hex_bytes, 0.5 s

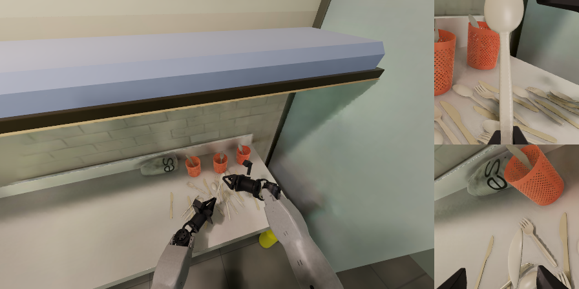R 51 622 410, -75 37 55, 62 67 40, 45. L -14 719 350, 59 1 81, 80 -17 -58, 8. Base. Camera 849, 0 70 72, 100 0 0

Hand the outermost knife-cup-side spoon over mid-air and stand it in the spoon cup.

8127F29788058088078368037F580080D802800F75800800803
